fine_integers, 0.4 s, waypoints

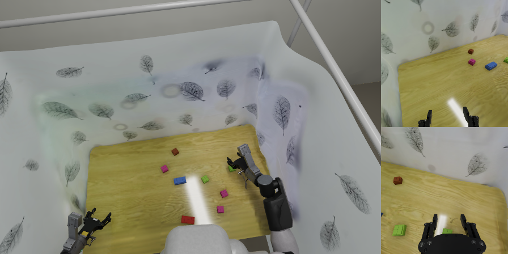R 467 -214 135, 74 29 -61, 36 -93 -1, 51. L 257 427 146, 76 -30 -57, -36 -93 0, 70. Camera 61 16 1225, 48 -2 -88, -9 -100 -2
46697,-21355,13543,-26292,-4769,-12929,5057,25676,42731,14594,25991,-4903,13509,7040

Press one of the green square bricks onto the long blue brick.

46263,-22042,10907,-24195,-10922,-9974,4965,25676,42731,14594,25991,-4903,13509,7040
